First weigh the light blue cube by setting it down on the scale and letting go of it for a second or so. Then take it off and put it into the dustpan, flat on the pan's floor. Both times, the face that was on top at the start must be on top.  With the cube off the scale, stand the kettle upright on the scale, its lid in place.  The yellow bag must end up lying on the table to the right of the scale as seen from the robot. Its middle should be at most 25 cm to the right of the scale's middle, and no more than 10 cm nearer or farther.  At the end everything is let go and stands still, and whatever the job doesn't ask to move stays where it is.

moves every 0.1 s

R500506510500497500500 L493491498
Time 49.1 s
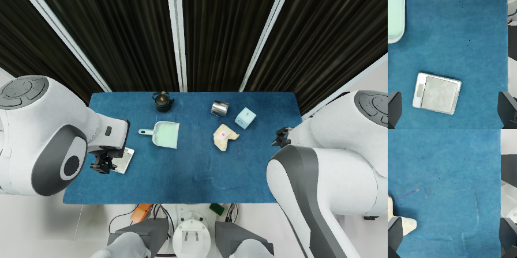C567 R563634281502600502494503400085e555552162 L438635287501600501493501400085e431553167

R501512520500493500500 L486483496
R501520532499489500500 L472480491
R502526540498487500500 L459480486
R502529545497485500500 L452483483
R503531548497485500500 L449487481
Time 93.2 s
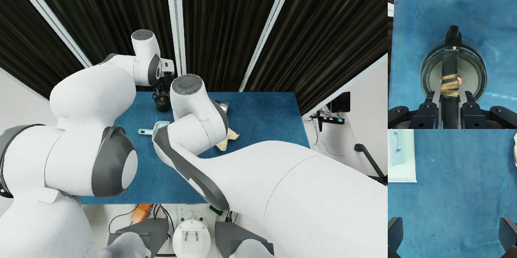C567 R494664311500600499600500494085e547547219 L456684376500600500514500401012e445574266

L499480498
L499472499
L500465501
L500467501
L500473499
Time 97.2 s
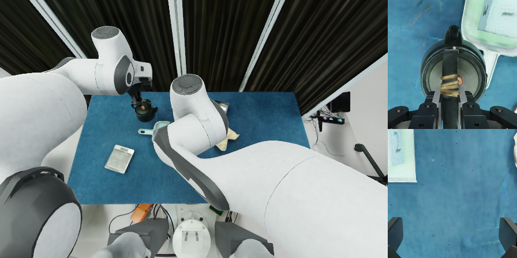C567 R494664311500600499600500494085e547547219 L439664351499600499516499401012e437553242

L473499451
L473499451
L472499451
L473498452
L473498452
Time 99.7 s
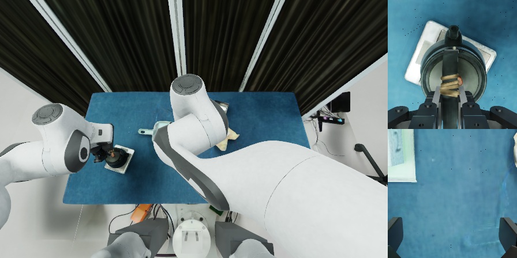C567 R494664311500600499600500494085e547547219 L409678299499600500515500401012e427544207

L496508500
L497507499
L497507498
L497506498
L497506498
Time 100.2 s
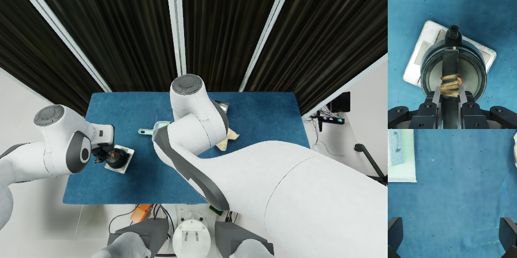C567 R494664311500600499600500494085e547547219 L409679299499600500515500401012e427544208

L497505499
L497504499
L496504500
L496504500
L497504500
L499503500
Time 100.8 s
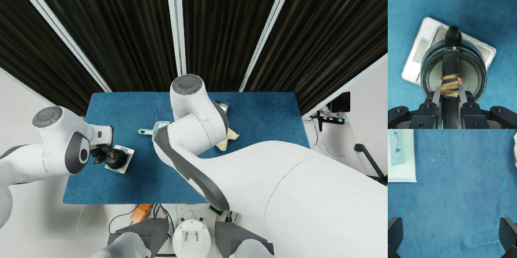C567 R494664311500600499600500494085e547547219 L407680298499600500514500401012e427544209

L502502501
L503500502
L503499502
L503499502
hold
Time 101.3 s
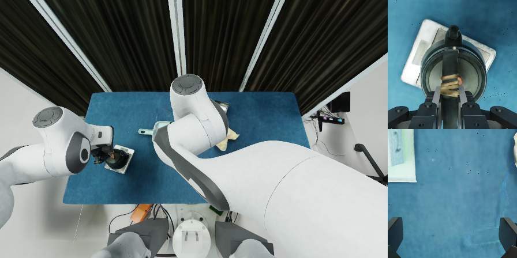C567 R494664311500600499600500494085e547547219 L408681298500600500514500401012e427544210

hold
hold
hold
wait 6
R509504502 L500500499500499500539
R518509505501502500500 L500500499500499500539
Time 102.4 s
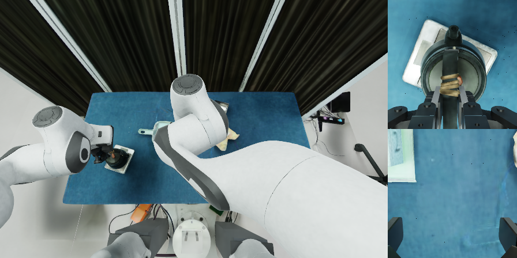C567 R495664310500600499600500493085e547547219 L408680299500600500514500401018e427544210

R531514508501503500500 L500500499500499500537
R539519512501503500500 L500501498500499500529
R539519513501503501500 L500502496499499500521
R540520514501502501500 L501502496499499500512
R539521515501502501500 L501502496
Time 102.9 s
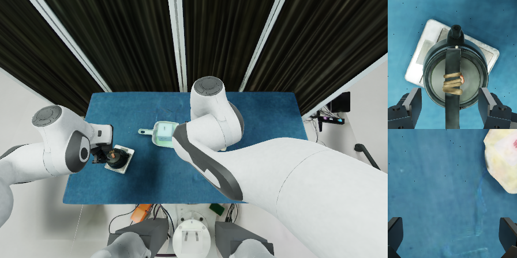C567 R509669313501600499599499486085e549547220 L408680299500600500514500401052e427544209

R537522515501501501500 L501502496
R537526515501501501500 L500493497
R537529516501502501500 L499484497
R536530516 L499476498
R530532515501501501500 L491467499500501500534
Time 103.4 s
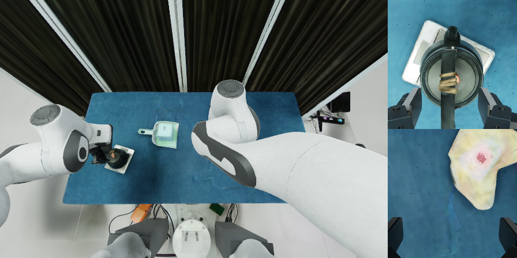C567 R524677317501600499598499481085e552548224 L408678299501600499515499401053e427544207

R524531513501501501500 L485464500501501501534
R517529512 L480465500501501501530
R512525510 L479470499500502502522
R509521510501499501500 L480476498500502502514
R507517509 L484482497499503502506
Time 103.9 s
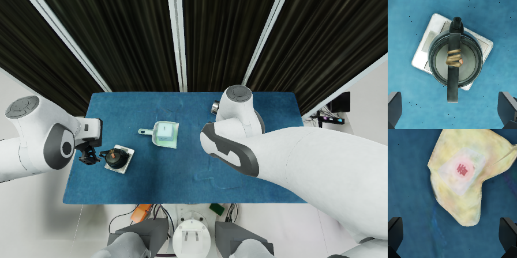C567 R530684319501600499597499478085e553550229 L404668299502600501517500401085e426544200

R506516508 L485487497499503502500
R504515508501499501500 L485490498499503502500
R503516507 L484491498499503502500
R503516507 L484491498499503502500
R503517507 L484491498499503502500
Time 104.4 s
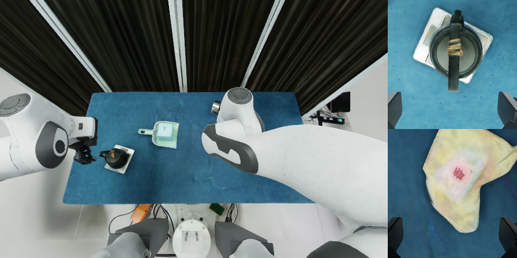C567 R531688319501600499597499477085e553551231 L402666299502600500517500401085e426544199

R503516507 L485491498499503502500
R502513507 L487492498499503502500
R502510507 L489493498499503502500
R501508507 L491494498499503502500
R501506507 L492495498499503502500
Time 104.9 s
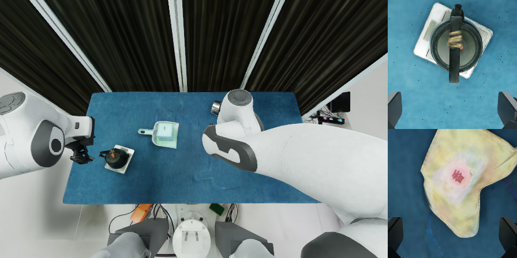C567 R532690319501600499597499477085e553552233 L399665299501600500516500401085e426544198

R501506506 L493495498500503502500
R501505505 L496496499
R500503504 L498498499
R499501503
R498499503
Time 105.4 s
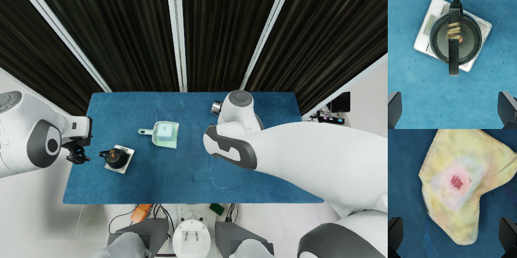C567 R532692321500600500598500478085e553553235 L398663299500600500514500401085e426544197

R498498502
R498498500
R499499499
R499500498
R499500498
R500500498
R500500498
R501500498
R501500498
R501500498
R500500498
hold
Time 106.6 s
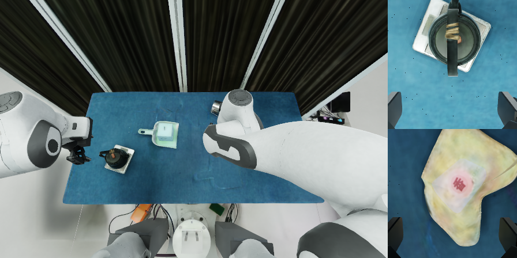C567 R532691321500600500598500479085e553553235 L398664298500600500514500401085e426544197

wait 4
R500508500
R501516500
R500526501
R500534503
R500538505
